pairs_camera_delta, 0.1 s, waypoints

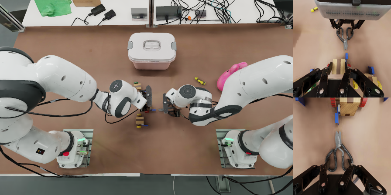R 194 83 943, 1 32 95, -1 -95 32, 61. L 8 48 914, 44 28 85, 2 95 -32, 43. Camera 932, -1 -32 -95

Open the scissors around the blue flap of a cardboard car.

R: position x=-1 y=+1 z=+5 rotation rx=-0.1 ry=-0.1 rz=-0.2 grip=+15 | L: position x=+0 y=+0 z=+0 rotation rx=+0.3 ry=-0.4 rz=+0.4 grip=-39
